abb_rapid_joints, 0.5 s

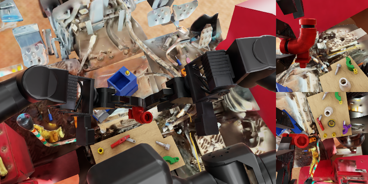R joints -31 -106 0 -138 -25 -32 61, 271 -150 445, 23 49 -84, 14 84 53, 47. L joints 40 153 55 -109 -4 -37 -4, 319 -116 395, -9 -73 -68, 47 58 -67, 36. Camera 7 4 1167, 41 -16 -90, -38 -93 0
T_ROB_R: MoveAbsJ [-30.7,-106.3,-0.5,-137.5,-24.9,-31.7,60.9], vmax, fine, tool0;
T_ROB_R: g_MoveTo 46.8;
T_ROB_L: MoveAbsJ [39.8,153.4,54.8,-109.0,-4.4,-36.9,-4.2], vmax, fine, tool0;
T_ROB_L: g_MoveTo 35.8;

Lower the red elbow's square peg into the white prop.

T_ROB_R: MoveAbsJ [-25.2,-109.1,-6.8,-140.5,-28.3,-27.6,60.8], vmax, fine, tool0;
T_ROB_L: MoveAbsJ [38.8,153.5,53.5,-110.0,-3.7,-36.1,-3.6], vmax, fine, tool0;
T_ROB_L: g_MoveTo 0.0;
